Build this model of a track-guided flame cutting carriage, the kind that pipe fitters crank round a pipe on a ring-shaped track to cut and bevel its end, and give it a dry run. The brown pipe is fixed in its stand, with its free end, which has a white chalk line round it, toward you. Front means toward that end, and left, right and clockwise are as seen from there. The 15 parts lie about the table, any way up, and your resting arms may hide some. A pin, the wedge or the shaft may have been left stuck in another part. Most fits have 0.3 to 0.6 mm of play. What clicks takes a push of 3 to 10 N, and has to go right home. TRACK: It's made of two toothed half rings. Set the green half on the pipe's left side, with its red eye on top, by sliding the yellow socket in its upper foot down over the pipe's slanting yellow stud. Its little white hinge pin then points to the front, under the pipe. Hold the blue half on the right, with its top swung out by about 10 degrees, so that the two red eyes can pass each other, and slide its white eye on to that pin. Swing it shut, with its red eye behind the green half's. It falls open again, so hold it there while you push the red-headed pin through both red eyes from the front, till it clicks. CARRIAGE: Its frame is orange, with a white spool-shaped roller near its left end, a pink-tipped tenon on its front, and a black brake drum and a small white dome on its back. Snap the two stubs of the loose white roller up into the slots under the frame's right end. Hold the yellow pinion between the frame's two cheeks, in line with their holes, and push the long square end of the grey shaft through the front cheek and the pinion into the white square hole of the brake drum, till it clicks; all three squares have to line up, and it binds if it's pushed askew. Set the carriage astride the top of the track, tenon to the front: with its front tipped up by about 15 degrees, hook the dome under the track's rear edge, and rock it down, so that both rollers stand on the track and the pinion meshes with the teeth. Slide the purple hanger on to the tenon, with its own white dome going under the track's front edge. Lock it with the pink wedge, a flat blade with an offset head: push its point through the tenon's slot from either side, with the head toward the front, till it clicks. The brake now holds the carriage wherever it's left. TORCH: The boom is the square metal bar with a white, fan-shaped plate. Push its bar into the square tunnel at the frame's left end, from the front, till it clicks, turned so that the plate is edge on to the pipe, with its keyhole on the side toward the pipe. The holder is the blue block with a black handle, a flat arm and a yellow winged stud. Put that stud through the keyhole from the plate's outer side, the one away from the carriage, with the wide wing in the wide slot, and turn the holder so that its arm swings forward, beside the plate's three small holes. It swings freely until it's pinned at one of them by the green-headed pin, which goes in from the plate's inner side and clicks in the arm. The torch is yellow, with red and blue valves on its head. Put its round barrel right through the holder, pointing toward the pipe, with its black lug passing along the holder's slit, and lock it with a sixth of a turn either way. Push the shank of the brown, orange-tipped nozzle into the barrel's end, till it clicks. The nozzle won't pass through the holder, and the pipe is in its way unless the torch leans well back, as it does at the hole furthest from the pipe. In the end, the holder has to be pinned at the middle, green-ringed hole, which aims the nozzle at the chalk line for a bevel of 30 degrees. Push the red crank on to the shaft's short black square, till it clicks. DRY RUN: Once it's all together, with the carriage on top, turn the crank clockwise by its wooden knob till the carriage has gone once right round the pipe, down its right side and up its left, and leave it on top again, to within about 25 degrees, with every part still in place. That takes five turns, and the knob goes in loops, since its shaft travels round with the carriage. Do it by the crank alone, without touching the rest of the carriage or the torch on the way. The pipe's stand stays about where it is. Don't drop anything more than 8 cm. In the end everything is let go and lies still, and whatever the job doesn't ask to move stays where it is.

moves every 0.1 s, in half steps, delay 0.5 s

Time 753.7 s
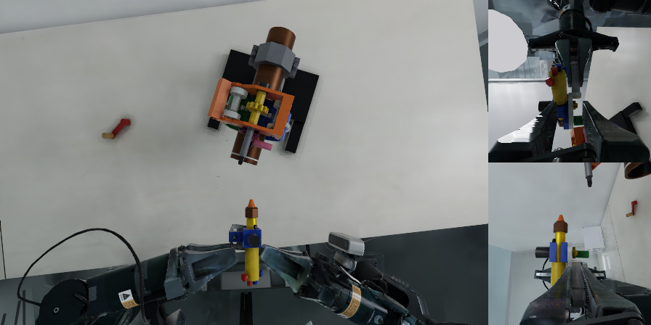C588 R506605217414495551489599490012 L496599218596513523488599491033

L501502504499500499468
L501500501499500499483
hold
hold
hold
